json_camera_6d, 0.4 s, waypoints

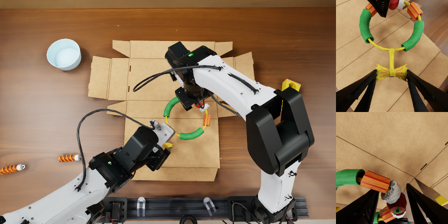R 90 -39 771, 14 28 95, 84 -54 4, 54. L -21 98 725, 46 -16 87, 73 62 -28, 61. Camera 788, 0 -30 -95
{"right": {"position": [0.090, -0.039, 0.771], "rotation": [-0.524, -0.793, 0.311, 0.841, -0.540, 0.040], "gripper": 0.054}, "left": {"position": [-0.021, 0.098, 0.725], "rotation": [0.501, -0.767, -0.402, 0.731, 0.623, -0.277], "gripper": 0.061}}

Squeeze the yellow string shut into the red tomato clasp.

{"right": {"position": [0.097, -0.030, 0.748], "rotation": [-0.523, -0.784, 0.333, 0.839, -0.542, 0.041], "gripper": 0.055}, "left": {"position": [-0.031, 0.093, 0.731], "rotation": [0.416, -0.832, -0.367, 0.825, 0.515, -0.231], "gripper": 0.050}}
